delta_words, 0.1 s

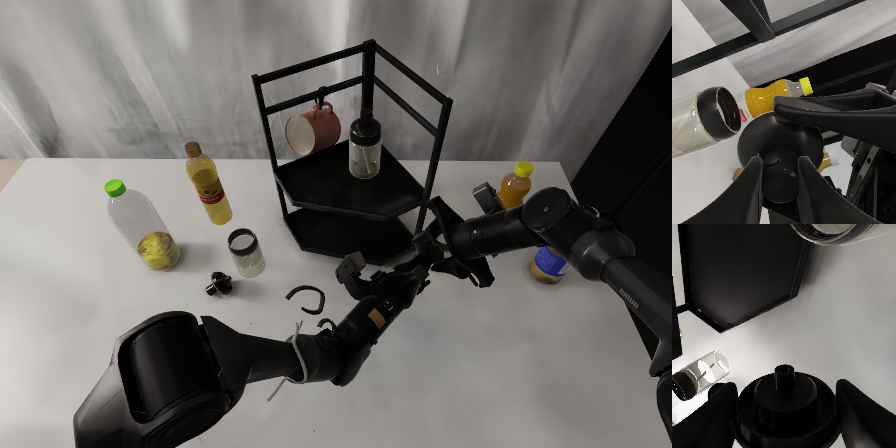R 146 550 370, -53 79 31, 57 61 -56, 55. L 127 549 346, 67 6 74, 31 -93 -20, 22. Camera 717, -2 79 62, 100 3 0

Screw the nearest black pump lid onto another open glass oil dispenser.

R right 0 tipaway 0 close 3 L right 0 tipaway 0 close 3
